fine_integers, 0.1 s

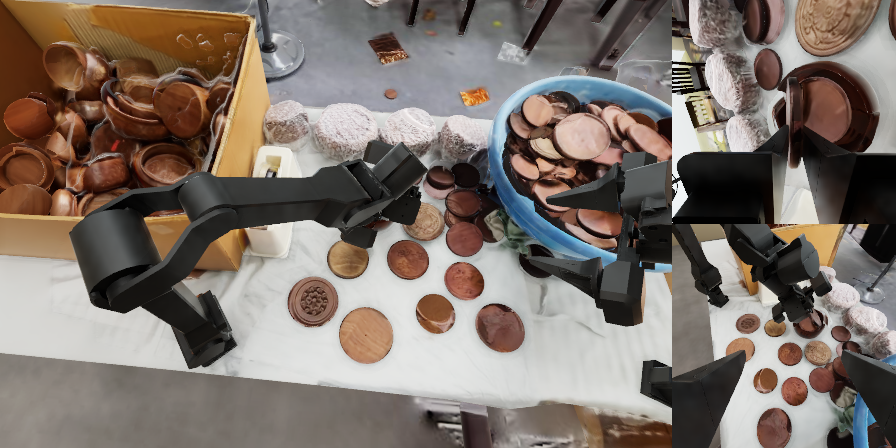R 136 -66 294, 29 72 -63, 93 -38 0, 86. L 298 128 92, 62 -17 -76, -74 19 -65, 7. Camera -60 178 657, 44 3 -90, 9 -100 1
13567,-6577,29388,-20538,-13812,-9757,8600,29826,12791,9216,-15918,20729,-7679,725

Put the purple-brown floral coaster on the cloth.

13545,-6566,29391,-20530,-13819,-9756,8600,29805,12895,10225,-15962,20795,-7606,0
